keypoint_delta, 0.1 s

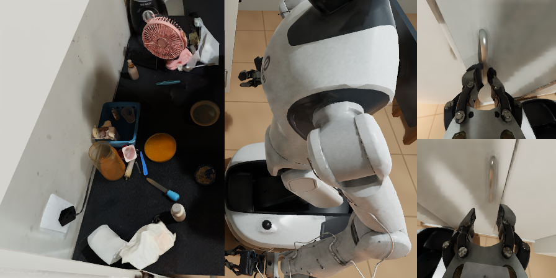R 162 970 889, -98 17 -11, -11 0 99, 49. L 46 972 82, -97 17 16, 16 -1 99, 9. Camera 1216, 0 87 49, 100 0 0

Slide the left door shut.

R500500500501500496500500505 L499500486499500493501500503
